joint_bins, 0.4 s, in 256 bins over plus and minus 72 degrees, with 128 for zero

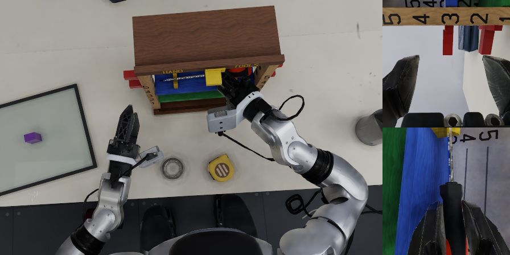R joints -48 -49 35 -29 -27 26 35, 355 -45 171, 77 55 -33, 32 11 94, 20. L joints 2 52 -21 -41 55 29 -2, 297 140 137, 97 -26 1, 1 1 -100, 62. Camera 138 26 831, 17 -1 -99, -8 -100 0

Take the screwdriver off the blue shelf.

135 127 126 123 124 125 116 0 128 128 128 128 128 128 128 192
